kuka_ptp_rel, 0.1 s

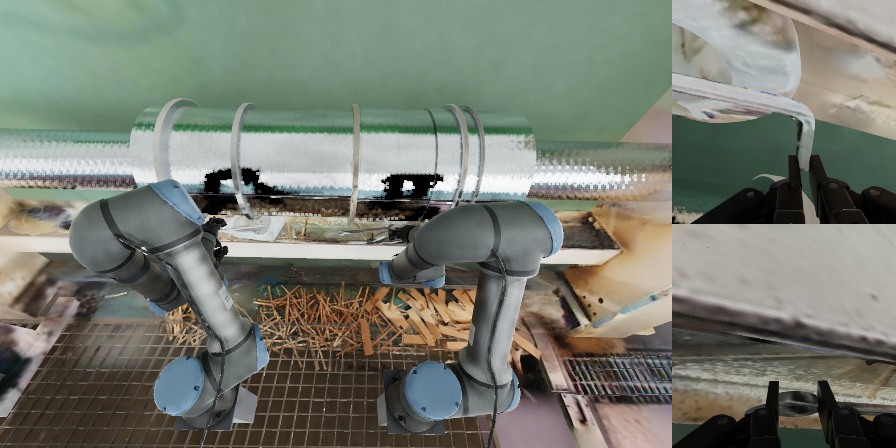R joints -84 -121 -130 27 101 -192, 608 -315 50, 67 28 -68, -37 93 1, 28. L joints -57 -125 -137 57 73 173, 592 439 117, 89 23 -39, -33 92 -21, 9. Camera -103 -60 942, 64 0 -77, 1 -100 2

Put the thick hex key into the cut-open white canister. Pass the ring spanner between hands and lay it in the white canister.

R: PTP_REL {A1 0.03, A2 0.72, A3 -0.45, A4 0.20, A5 0.01, A6 0.02}
R: GRIP(0.5)
L: PTP_REL {A1 -1.65, A2 -1.09, A3 0.62, A4 1.86, A5 3.76, A6 -0.30}
L: GRIP(0.2)
